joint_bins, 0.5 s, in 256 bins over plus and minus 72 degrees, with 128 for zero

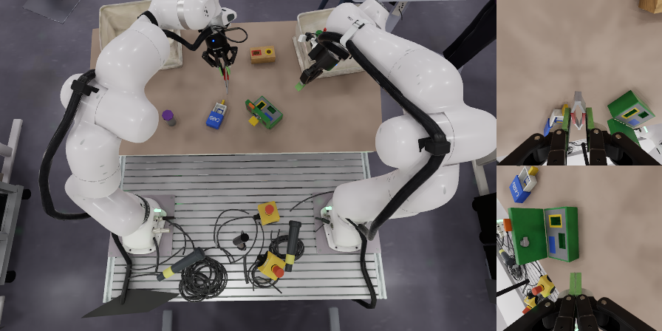R joints 2 -2 4 -127 38 104 -48, 432 -212 122, -31 56 -77, 53 -57 -63, 0. L joints -37 26 12 -88 -23 98 -15, 518 64 96, -36 -18 -92, 2 -98 19, 17. Camera -141 -26 1069, 28 0 -96, -1 -100 -1

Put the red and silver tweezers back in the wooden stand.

128 128 128 128 128 128 128 1 100 117 136 118 177 178 83 0
